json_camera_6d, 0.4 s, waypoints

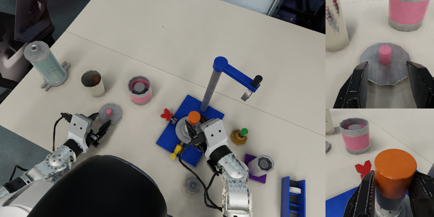R 82 31 636, -47 -67 58, 87 -45 19, 32. L -180 32 709, 48 -61 63, 86 47 -20, 40. Camera 697, 0 -40 -92
{"right": {"position": [0.082, 0.031, 0.636], "rotation": [-0.138, -0.594, -0.793, 0.874, -0.450, 0.185], "gripper": 0.032}, "left": {"position": [-0.180, 0.032, 0.709], "rotation": [0.173, -0.639, -0.749, 0.861, 0.467, -0.199], "gripper": 0.040}}

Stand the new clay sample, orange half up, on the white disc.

{"right": {"position": [0.081, 0.033, 0.640], "rotation": [-0.136, -0.594, -0.793, 0.872, -0.451, 0.188], "gripper": 0.029}, "left": {"position": [-0.174, 0.024, 0.718], "rotation": [0.170, -0.641, -0.749, 0.865, 0.461, -0.198], "gripper": 0.035}}
